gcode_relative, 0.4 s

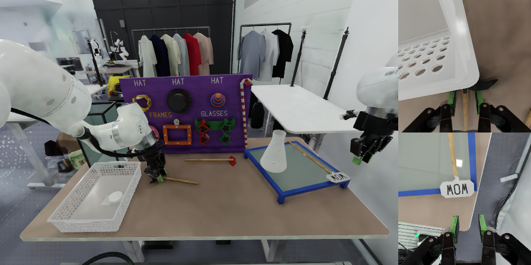R 420 -561 159, 0 1 -100, 23 -97 0, 32. L 520 173 13, -6 -25 -97, 97 -24 0, 31. Camera -74 -17 558, 88 2 -48, 1 -100 -4

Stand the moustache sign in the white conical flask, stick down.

T1 G91 G1 X0.0 Y0.0 Z0.0 A0.0 B0.0 C0.0 S32.2
T2 G91 G1 X0.4 Y-0.1 Z0.1 A0.0 B0.4 C0.0 S0.0
